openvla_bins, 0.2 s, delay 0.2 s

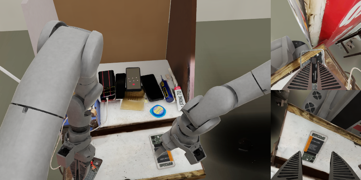R 117 222 901, -15 47 87, -83 41 -36, 83. L -210 332 895, -11 87 47, -91 -28 30, 11. Camera 906, -2 -69 -73

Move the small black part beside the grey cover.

128 128 128 128 128 128 179 130 129 129 129 127 126 15
